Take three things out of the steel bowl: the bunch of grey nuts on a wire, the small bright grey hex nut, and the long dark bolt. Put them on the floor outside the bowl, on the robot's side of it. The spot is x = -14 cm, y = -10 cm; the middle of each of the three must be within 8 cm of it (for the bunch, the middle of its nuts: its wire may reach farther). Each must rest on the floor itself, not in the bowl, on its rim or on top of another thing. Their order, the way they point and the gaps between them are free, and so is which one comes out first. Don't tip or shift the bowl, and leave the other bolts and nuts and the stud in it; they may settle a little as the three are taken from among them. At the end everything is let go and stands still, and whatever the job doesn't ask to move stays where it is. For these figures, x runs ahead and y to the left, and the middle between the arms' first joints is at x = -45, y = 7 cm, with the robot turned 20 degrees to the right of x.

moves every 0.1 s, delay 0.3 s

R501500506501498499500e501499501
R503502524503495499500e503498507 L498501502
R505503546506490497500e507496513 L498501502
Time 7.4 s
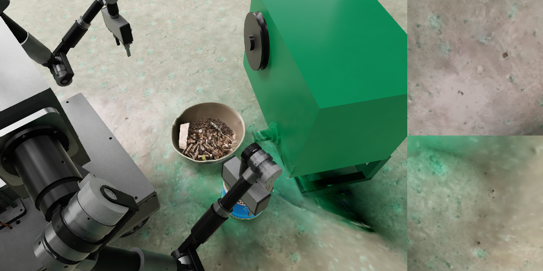C555 R531743353501600500560500420082e489731307 L415744531500600501562501422082e357726494

R504502567509485495500e510494518 L499500502
R499501582510482495500e513491522
R493501592512480496500e516488525
R485501597513480496500e517486525
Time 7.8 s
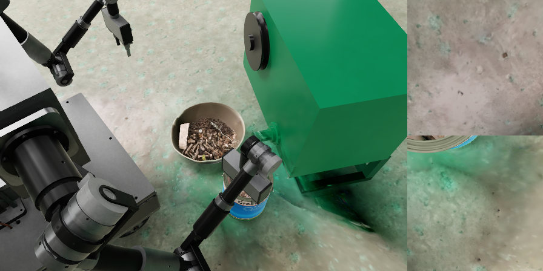C555 R534744366505600507569502428082e492730310 L415744531500600501562500422082e358726494

R477501596512481497500e518484526
R472501591512483499500e518483526
R470502582511485499500e517482524
R472504569509488500500e516482522
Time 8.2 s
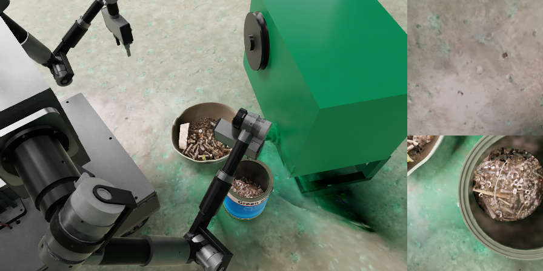C555 R530745407506596528588508453082e499725319 L415744531501600501562500422082e358726494

R476504557508491501500e514483519
R482504545506494500500e511485516
R488504531504496500500e508489513
R492502518e504493508
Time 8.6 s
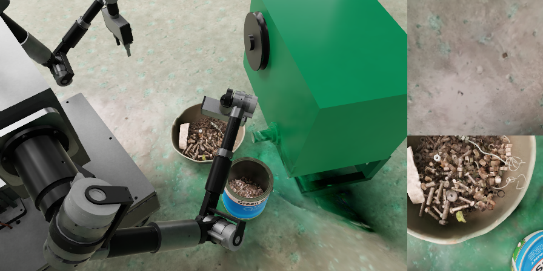C555 R518746441499590545596513475082e506717328 L415744531501600501562500422082e358726494

R496500507e501497505
R499499503
R499500502
R498499502
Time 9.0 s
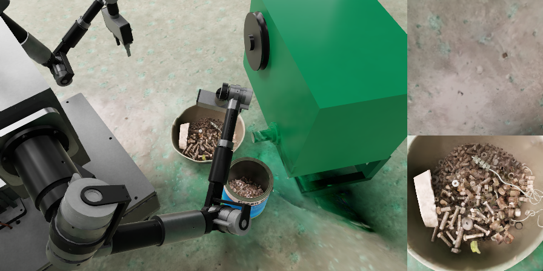C555 R514747452496587549597514481082e510713332 L415744531501600501562500422082e358726494

R498499502
R498500502
R498500501
hold
hold
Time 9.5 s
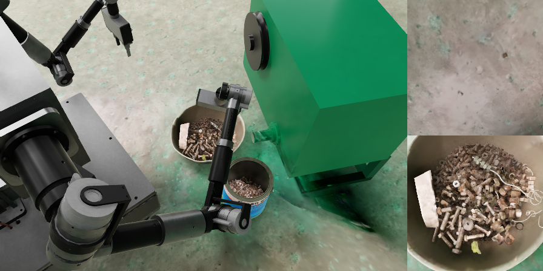C555 R514747452496587549597515481082e510713332 L415744531501600501562500422082e358726494

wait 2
R499506504500501500500e497501503
R497523514498505501500e490502513
R491544523494509502500e480503525
R484560527492511501500e471504533
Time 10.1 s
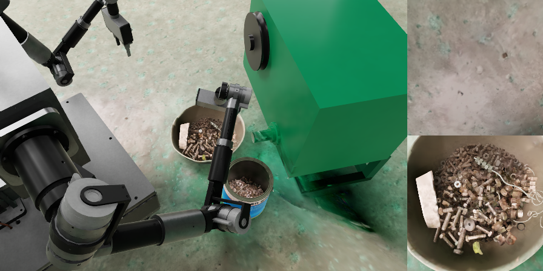C555 R513747453496587549597515481082e509713334 L415744531501600501562500422082e358726494

R477570527492512499500e463504536
R472574522491511498500e459502537
R469568515491509496500e459500535
R471556509493507495500e462498530
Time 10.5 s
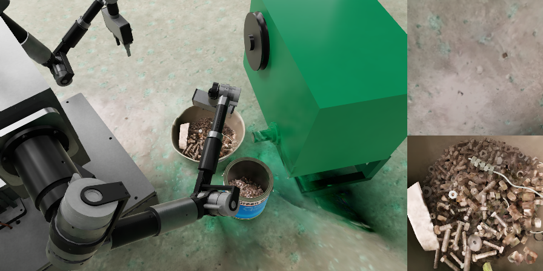C555 R510768463503591542593513465082e500714344 L415744531501600501562500422082e358726494

R476542505495504495500e469498522
R485524501496502497500e481498514
R493508500e493499505
R498501501
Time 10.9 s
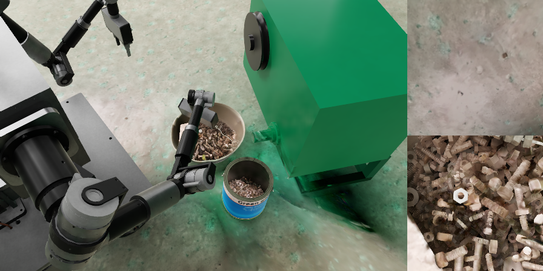C555 R500795469514594530587503452082e484714357 L415744531501600501562500422082e358726494

hold
hold
hold
R501504501500500500460
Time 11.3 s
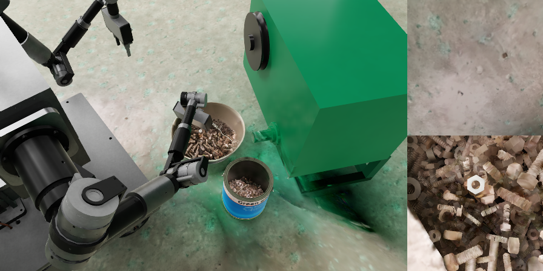C555 R496799469516595528587500451082e480714360 L415744531501600501562500422082e358726494

R501507502501500500460
R501507501500500500472
R501507501500500500482
R501507502500500500495
R501506501
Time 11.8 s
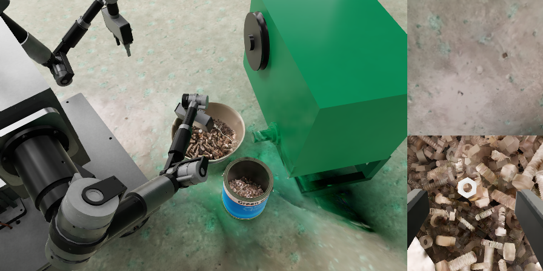C555 R497802469516595528586500450039e479714360 L415744531501600501562500422082e358726494

R500503501
R500503501
R501504501
R500504501
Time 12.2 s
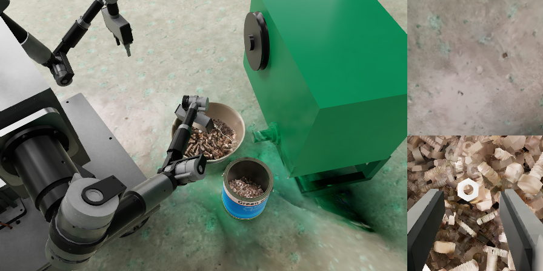C555 R498805469516595528586500450028e478713362 L415744531501600501562500422082e358726494

R500504501
R501503501
R501503501
R500502501
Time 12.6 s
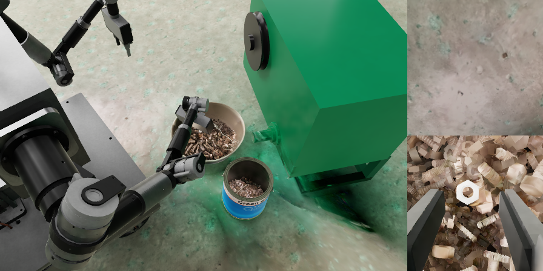C555 R498806469516595528586500450028e477712363 L415744531501600501562500422082e358726494

R500502501
R501502501
R500502500
R500502500
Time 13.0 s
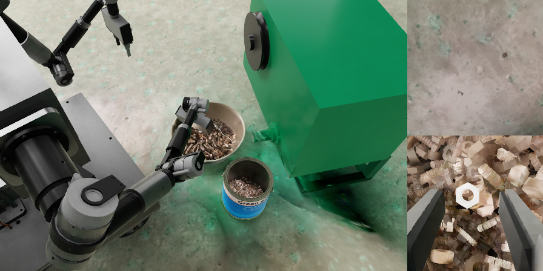C555 R498808470516595528586500450028e477712364 L415744531501600501562500422082e358726494

R501502501
R501502501
R500502501
R500502500
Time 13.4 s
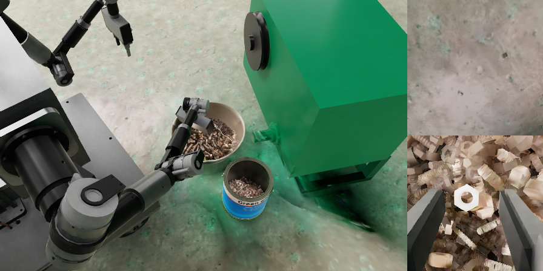C555 R498809470516595528586500450028e476711364 L415744531501600501562500422082e358726494

R500502500
R500502501
hold
hold
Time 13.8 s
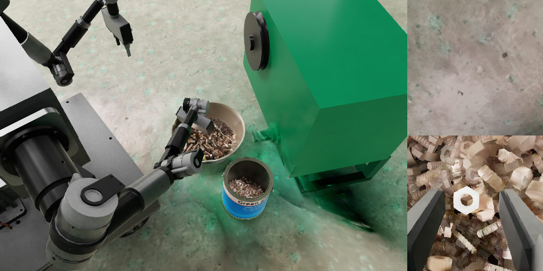C555 R498810470516595527586500450028e476711365 L415744531501600501562500422082e358726494

hold
hold
R500500500500499500479
R500500500500499500479
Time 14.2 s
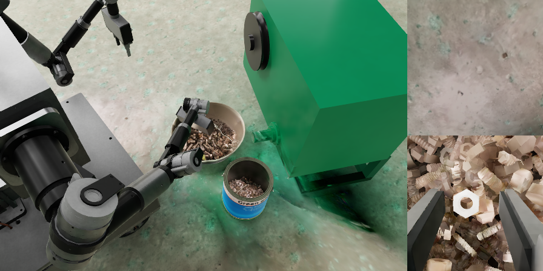C555 R498810471516595527586500450028e475710366 L415744531501600501562500422082e358726494

R501500499500500500495
R500500500
hold
R500494500
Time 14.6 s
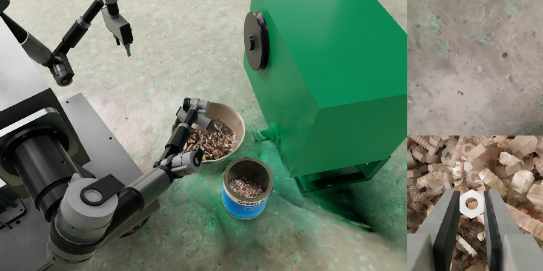C555 R498810471516595528587500451012e476710366 L415744531501600501562500422082e358726494

R500488500
R500487500
R501487500
R501486500
R501492500
hold
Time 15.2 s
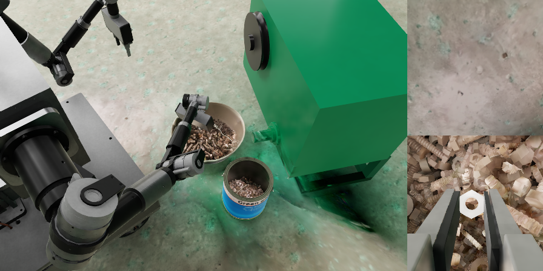C555 R498804472516595528587500451012e477711364 L415744531501600501562500422082e358726494

hold
hold
R499500499e500501499
R498499496e502505494
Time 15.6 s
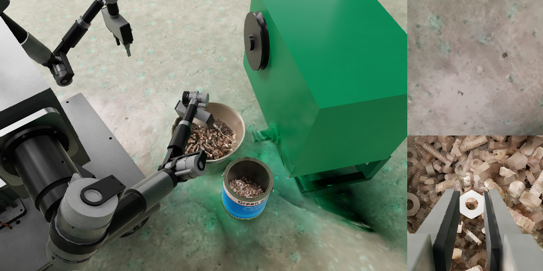C555 R498801472516594529588500452012e479711363 L415744531501600501562500422082e358726494

R496497492500498500490e505509488
R494495488501497500490e507513481
R492494483501496501504e509516475
R489494477501495501500e509518471
R487493472501495500490e509519466
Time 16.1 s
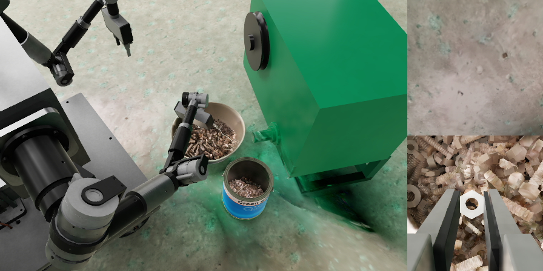C555 R496800470515594529588501453011e480714359 L415744531501600501562500422082e358726494

R484492466500494500490e509519463
R482490462500493500504e508519460
R480489458500493500500e507518457
R478489454500493500490e506516456
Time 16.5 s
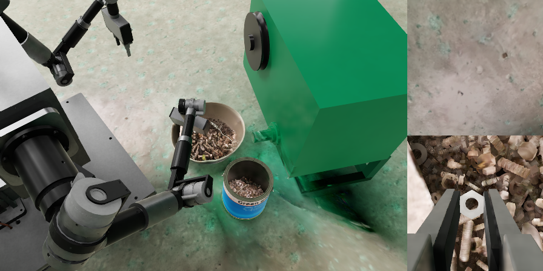C555 R491796460512594532591502459011e484722346 L415744531501600501562500422082e358726494

R478489452500493500490e505514456
R477489452499493499504e503511458
R478489455499493499500e502509462
R480490460500494499490e501507466
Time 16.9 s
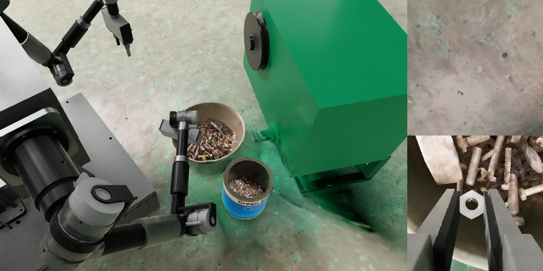C555 R482791441509594533595502469012e487729329 L415744531501600501562500422082e358726494

R484492465500495499490e501505471
R487494474499496500504e500503479
R493496485e500501489
R497498494500500500490e500501495
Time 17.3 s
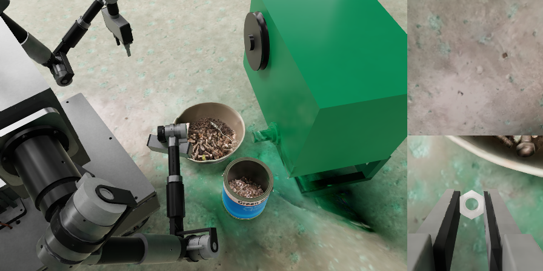C555 R473786423507594533598500479012e488732314 L415744531501600501562500422082e358726494

hold
R500500499500499499504
hold
R500500500500500500490
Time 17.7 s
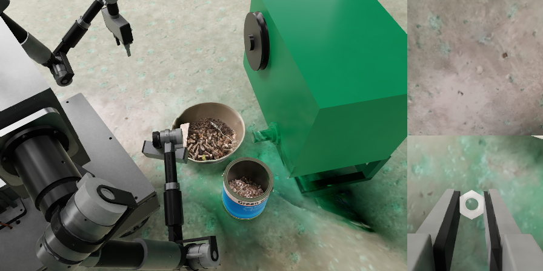C555 R470785417506595532598500482012e488733309 L415744531501600501562500422082e358726494

hold
R499507501500498500504e498501499
R499526505500494501500e492504496
R500548505500490501490e485507493
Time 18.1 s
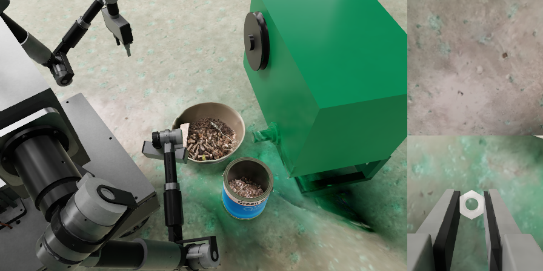C555 R470785417506595532598500482012e488733309 L415744531501600501562500422082e358726494

R500562501499488501490e481508491
R498566496499488500490e480508492
R498558492500490499490e482506492
R499537491499494500490e488504495
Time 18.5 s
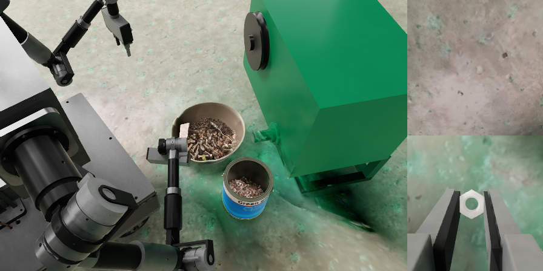C555 R471799419502594533600500493012e484735307 L415744531501600501562500422082e358726494

R499514495499498500504e495501499
R498503499
R499500500500500500490
hold
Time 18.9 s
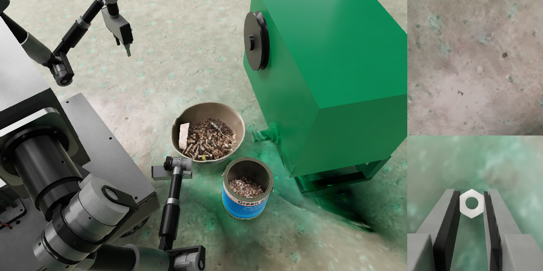C555 R471820416499595531600499506012e478737304 L415744531501600501562500422082e358726494

R500500500500500500504
hold
R500501500500500500490
R500502500
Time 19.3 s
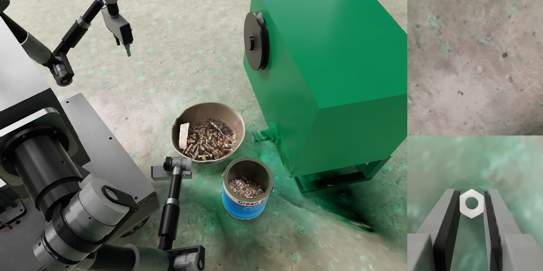C555 R470820416498595532600500506012e478737304 L415744531501600501562500422082e358726494

R500502500500500500504
R500503500
R500503500500500500490e492502500
R500502500e491502499
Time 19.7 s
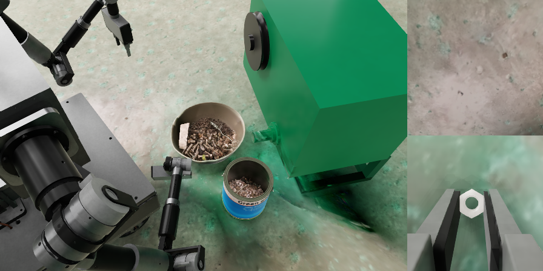C555 R470820416498595532600500506012e477737304 L415744531501600501562500422082e358726494

R499502500500500500504
R500502500500500500490
R500501500500500500495
hold
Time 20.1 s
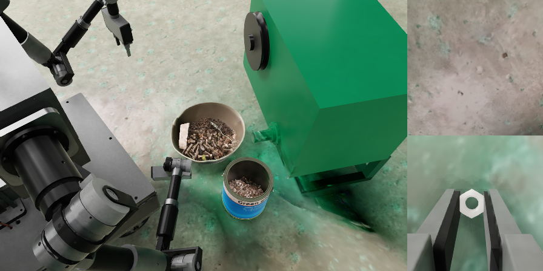C555 R470821416498595532600500506012e475738304 L415744531501600501562500422082e358726494

hold
hold
R500500500500500500515
R500500500500500500515
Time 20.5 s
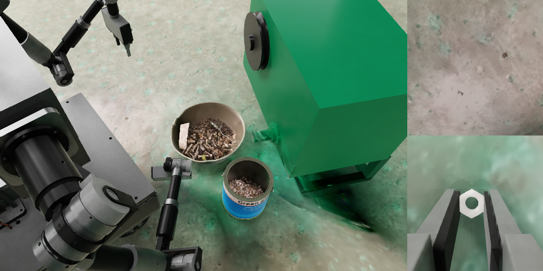C555 R470822416498595532600500506012e475738304 L415744531501600501562500422082e358726494

hold
hold
hold
hold
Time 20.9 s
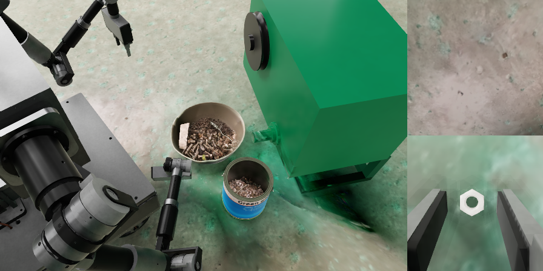C555 R470822416498595532600500506026e476737304 L415744531501600501562500422082e358726494

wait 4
R508477512501495497500e515495507
R522426532504483489500e546483522
R529393537505475482500e566470532
R522414522503480484500e554472526
R510463509502492493500e524486511
R503494501
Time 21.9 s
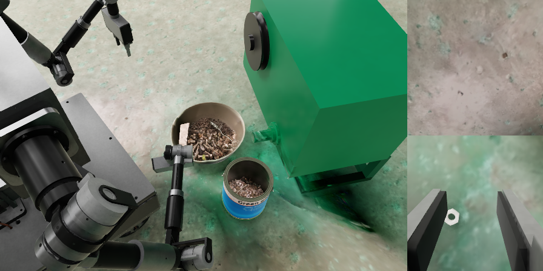C555 R475801424502594534597489523026e485734309 L415744531501600501562500422082e358726494

hold
hold
hold
R501501503e500499503
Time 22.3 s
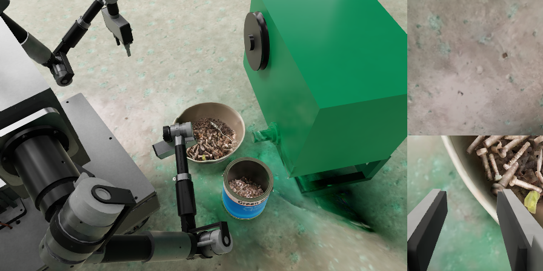C555 R479785428508592538591478534026e497727315 L415744531501600501562500422082e358726494

R504505511500498499500e501498509
R509509521500495499500e501496516
R513511529500494499500e501494523
R517513536500493498500e502491528
R521514540501492497500e502489532
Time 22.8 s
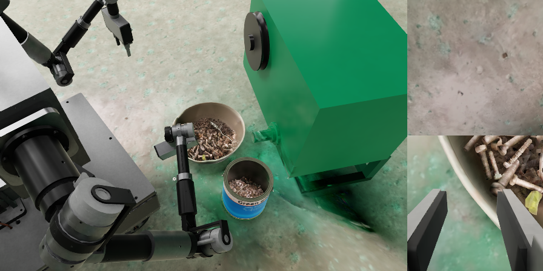C555 R480788430507593537590478537026e497727317 L415744531501600501562500422082e358726494

R525514542501492496500e501487534
R529512542501493495500e500485536
R532510541502493495500e499484535
R533508537502494494500e498484533
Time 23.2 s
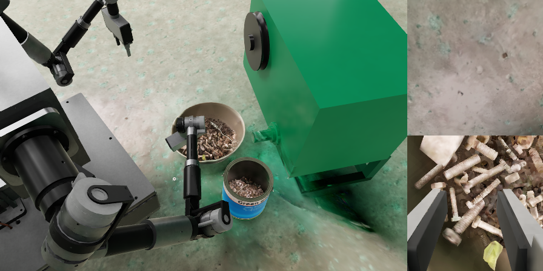C555 R489794446506592539585475547026e498723329 L415744531501600501562500422082e358726494

R533505533501495494500e497483531
R530502528501495494500e497484528
R527500522501497494500e497487522
R520499515501498495500e498490516
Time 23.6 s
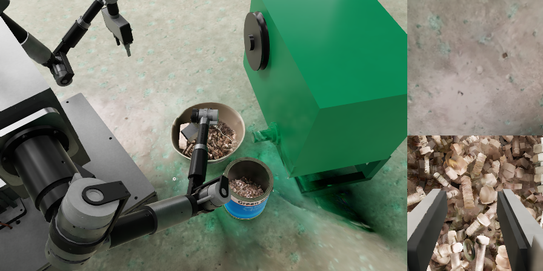C555 R503799463509590542577467554026e497717343 L415744531501600501562500422082e358726494

R512498509501498497500e499494509
R505499503e499497504
hold
hold
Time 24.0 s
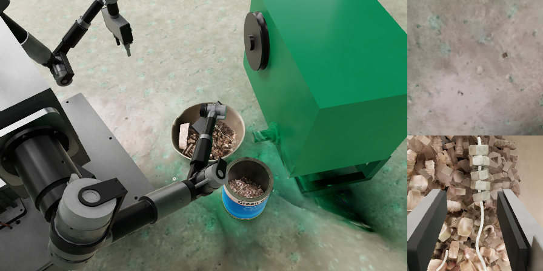C555 R513799472514589544571460558026e496712352 L415744531501600501562500422082e358726494

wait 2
R500503502
R501506504
R501507504
R500506503e483505506
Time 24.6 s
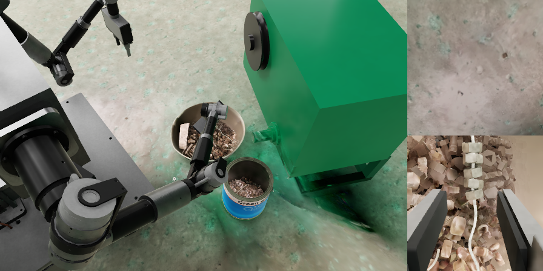C555 R514799472514589544571460558026e496711352 L415744531501600501562500422082e358726494

R500505503e481507506
R497505503
R499503502
R500503502
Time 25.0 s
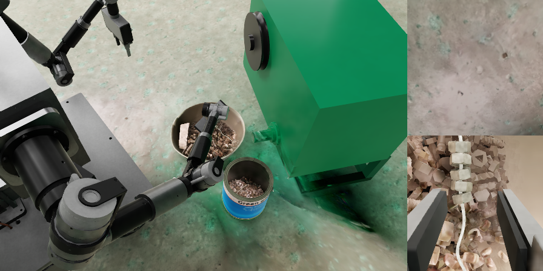C555 R515800475515588545570458558026e492712355 L415744531501600501562500422082e358726494

R500504502e490501506
R500503502e489501506
R499503502
R499503502
